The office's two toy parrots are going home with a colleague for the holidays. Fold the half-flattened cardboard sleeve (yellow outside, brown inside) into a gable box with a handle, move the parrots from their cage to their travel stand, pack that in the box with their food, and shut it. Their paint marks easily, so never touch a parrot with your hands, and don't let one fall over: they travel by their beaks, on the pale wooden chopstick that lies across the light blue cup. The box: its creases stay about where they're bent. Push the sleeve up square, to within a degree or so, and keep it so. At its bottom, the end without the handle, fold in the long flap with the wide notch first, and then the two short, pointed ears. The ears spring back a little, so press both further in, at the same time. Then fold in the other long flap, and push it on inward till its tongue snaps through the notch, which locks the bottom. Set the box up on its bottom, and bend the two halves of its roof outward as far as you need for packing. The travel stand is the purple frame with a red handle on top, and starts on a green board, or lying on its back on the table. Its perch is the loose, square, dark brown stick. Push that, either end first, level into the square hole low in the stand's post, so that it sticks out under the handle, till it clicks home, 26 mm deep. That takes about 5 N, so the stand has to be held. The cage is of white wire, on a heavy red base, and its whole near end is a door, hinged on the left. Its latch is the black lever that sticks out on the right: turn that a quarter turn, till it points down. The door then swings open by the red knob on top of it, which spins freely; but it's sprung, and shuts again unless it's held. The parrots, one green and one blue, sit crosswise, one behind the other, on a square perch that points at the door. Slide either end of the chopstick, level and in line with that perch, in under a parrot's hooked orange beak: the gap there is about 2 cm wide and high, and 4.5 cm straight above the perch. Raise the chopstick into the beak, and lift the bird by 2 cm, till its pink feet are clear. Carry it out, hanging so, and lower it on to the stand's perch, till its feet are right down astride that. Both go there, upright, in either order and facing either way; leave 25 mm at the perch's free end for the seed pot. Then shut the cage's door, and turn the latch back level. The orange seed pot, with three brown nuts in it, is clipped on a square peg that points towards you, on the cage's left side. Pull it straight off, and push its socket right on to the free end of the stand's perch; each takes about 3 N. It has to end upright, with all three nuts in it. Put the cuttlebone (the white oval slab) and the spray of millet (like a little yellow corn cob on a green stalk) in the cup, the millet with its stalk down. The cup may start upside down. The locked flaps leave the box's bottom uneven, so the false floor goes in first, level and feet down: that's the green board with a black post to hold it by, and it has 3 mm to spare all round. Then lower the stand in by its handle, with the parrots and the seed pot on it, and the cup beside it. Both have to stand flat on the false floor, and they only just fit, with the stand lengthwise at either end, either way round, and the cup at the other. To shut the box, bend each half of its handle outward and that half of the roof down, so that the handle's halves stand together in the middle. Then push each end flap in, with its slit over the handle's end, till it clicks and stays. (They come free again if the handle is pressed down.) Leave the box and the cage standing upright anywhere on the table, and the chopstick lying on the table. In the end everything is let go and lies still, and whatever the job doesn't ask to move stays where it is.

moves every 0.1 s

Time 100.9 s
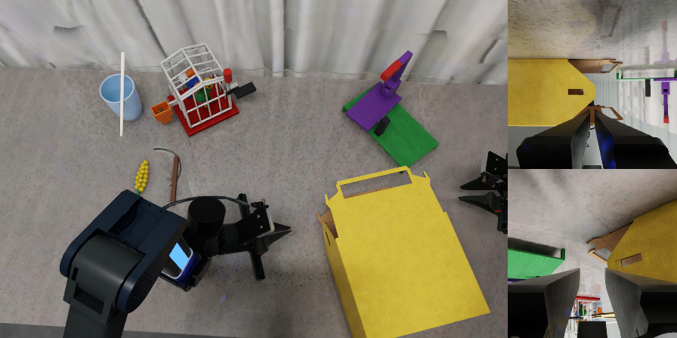C567 R601696319438576519462493408027 L512698300591535523475500597006

R499494541497514492506 L474508530499485501500
R496494542499514493508 L474507529499485501500
R492495541500514494508 L474507529499486501500
R489495542501514494505 L474506529499486501500
R493494531501510496500 L482505519499490501500
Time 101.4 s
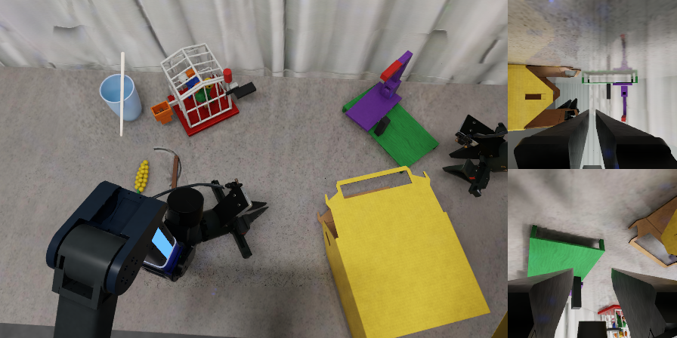C567 R598695334449582526446493416037 L501700312585536539458500591008

R490495529503510497500 L482506519499490501505
R485498530503511498500 L480507522499488500505
R479499536504512497500 L475507527499486501500
R482496529504509498500 L480505520499489501500
R482495526505509499500 L482505520499489500500
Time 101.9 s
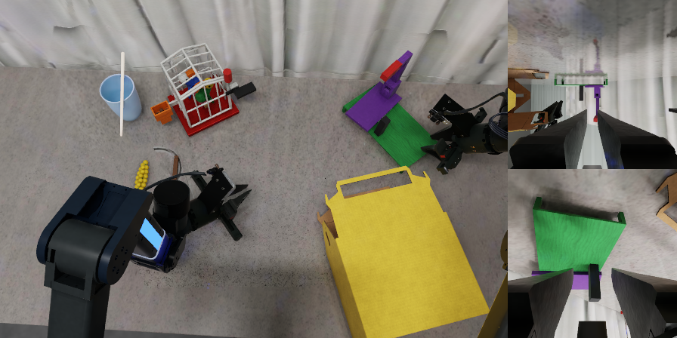C567 R589696346457584534434496425038 L492701323576537554442500582012

R480495526506511500500 L479507522498488500500
R473494531507511501500 L474507527498486501500
R477493526506508501500 L480506520498489501500
R478491523507508502500 L480508519498489501505
R477490523507510503500 L478509521498488501505
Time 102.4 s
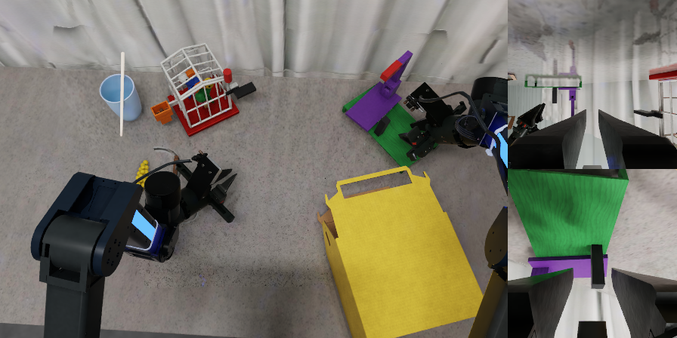C567 R579696353460582542425498433038 L484702332567538564431500572014

R470488528509511503500 L474508526498486501500
R475489523508507503500 L480507518498489500500
R489491515506504501500 L479508519498489500500
R502492508504503500500 L475509523498487501500
R504493507503502500500 L473508527499485501500
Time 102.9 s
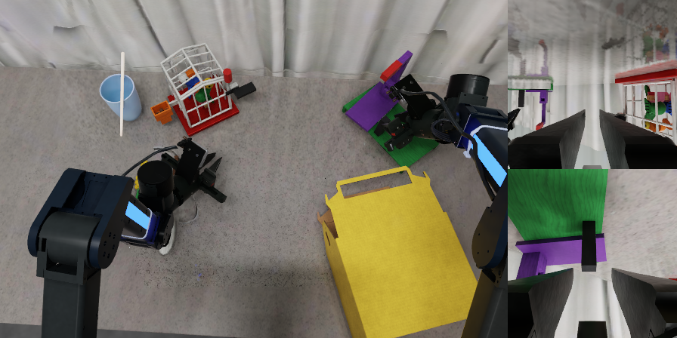C567 R570695359462578549420499440038 L474704342556539574420500560017

R502493507504501500500 L471509528498485501506
R501493507504500500500 L470510528498484501506
R500494506503500500500 L472509525498485500500
R500493506503500500500 L481508516498489500500
R500494506504500500500 L485507513498492500500
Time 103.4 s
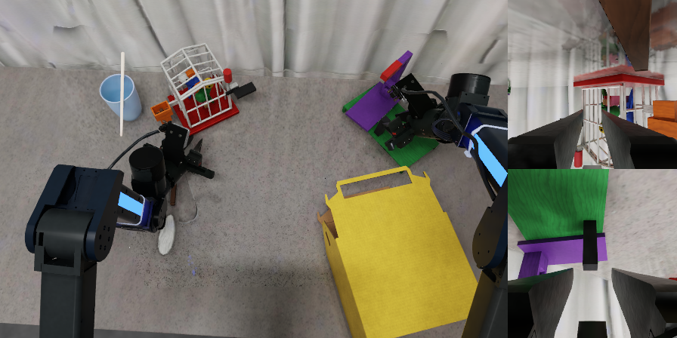C567 R570694359462578549419499441038 L462706355538540583409500542022

R500494507504500500500 L486507512499492500500
R500493507504500500500 L485507511499492500500
R500493507504500500500 L487507509499493500500
R500493507504500500500 L489506508499494500500
R500493507504500500500 L491506507499495501500
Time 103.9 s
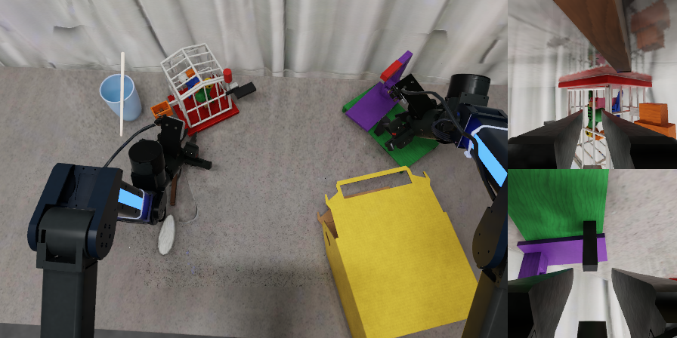C567 R570695359462578549419499441038 L458707360532540586406500535022

R500493507504500500500 L491506506499495501500
R500493507504500500500 L492506505499495500500
R500494505 L492506505499495500500
R500496503 L492506505499495500500
R500497502 L493505503499496500500
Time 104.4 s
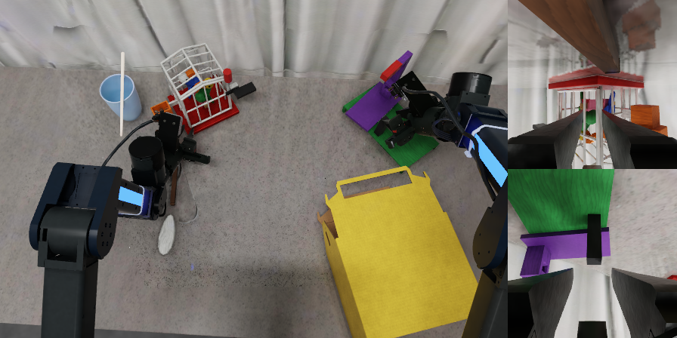C567 R570693360462577552419501441038 L456707363528541587405500531022

R500499501 L496505500
L497504499
L497504500
L497504499
L498504500
L498504500
L498504500
L497504500
L497504499
L498503500
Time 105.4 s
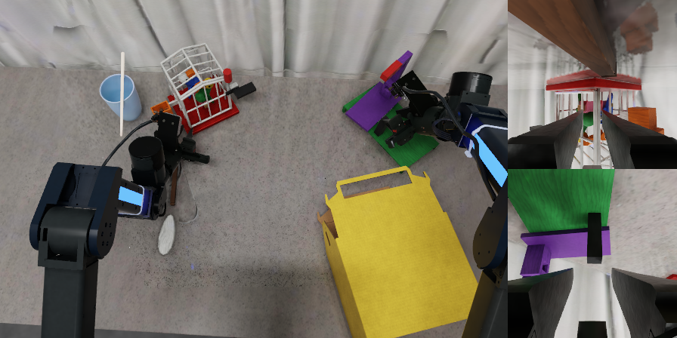C567 R570693361462577552419501441038 L455708363527541587404500529022

L498502500
L499502500
L499502500
L498502500
L498502500
L499502500
L499502500
L498502500
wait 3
R498507502 L501500506
R497513504 L503500510
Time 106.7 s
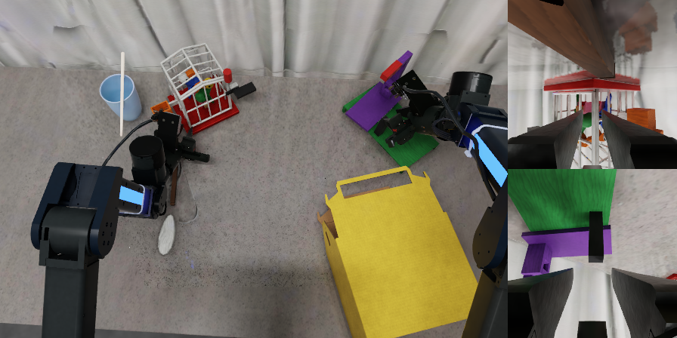C567 R570694361462576553419501441038 L455708364526541588404500528022

R496516504 L503501510
R496513501 L502502505
R497510501 L501502504
R498509502 L501502505
R497511502 L502502506
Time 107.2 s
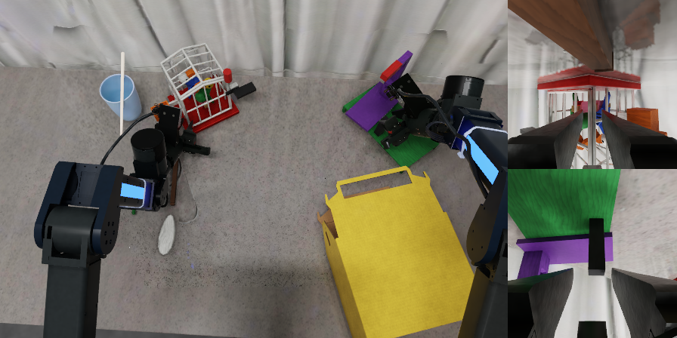C567 R569698363462576553419501441038 L455708368525541588404500528022

R497512501 L502502505
R497511501 L502502505
R498511502 L503502505
R498508501 L502502502
R499506500 L502502500
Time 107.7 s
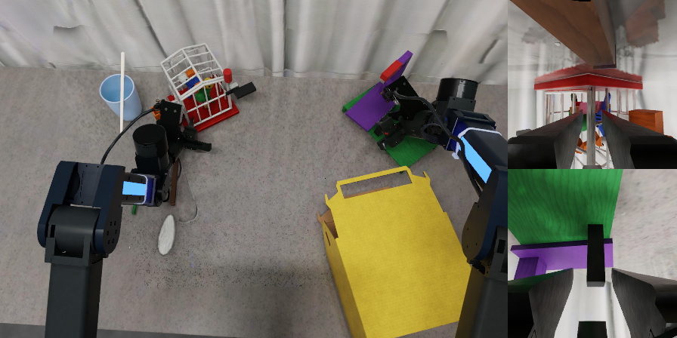C567 R569701363462576553420501441038 L455708370525541588404500528022

R500504499 L501502500
R500504499
R500505499
R500505499
R500504499
R500504499
R500504499
R500505498
R500505499
R499504499
R499504499
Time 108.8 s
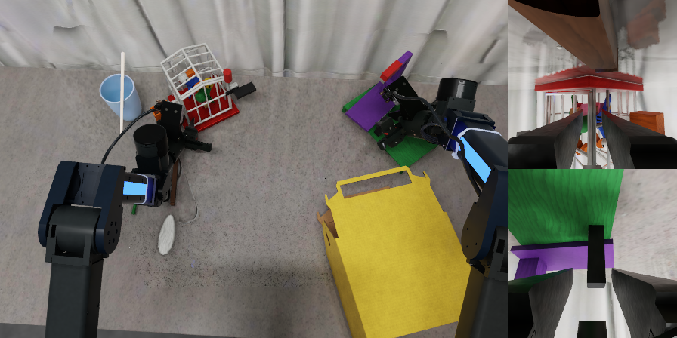C567 R569701364462576553420501441038 L456709370525541587404500528022

R500503499
R500503499
R500503499
R500503499
R500503499
R500503499
R500502499
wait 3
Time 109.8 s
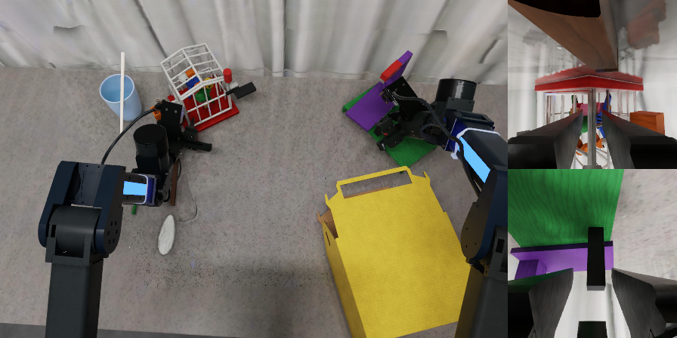C567 R569702363462576552419501441038 L456709370525541587404500528022

R499500499500500500463 L500499500500500500478
R499500499499500500463 L500500500500500500478
R500500500500500500477 L500500500500500500489
R501499501500500499485 L500499500500500500491
R501499501500500499485 L500499500500500500491
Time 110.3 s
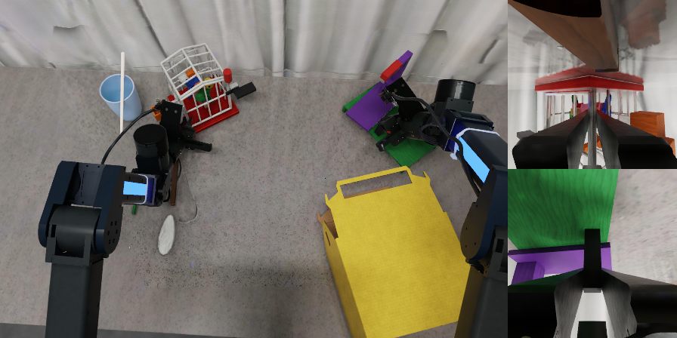C567 R568702363462577552419500441016 L456709370525541587404500528010

R501499501500500499485 L500500500500500500491
hold
hold
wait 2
R501500501501504500490 L501500497
R501500501501508500490 L501500494
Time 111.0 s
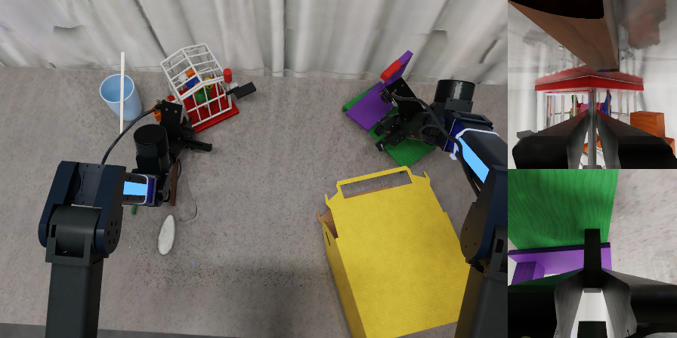C567 R568702363463577553418500442016 L456709370525541588404500527010

R502499502500512500490 L503500490
R502499502500513500490 L503500488
R503499503500513500490 L505500485
R505499502500513500490 L507500483
R505499502500514500490 L508500482
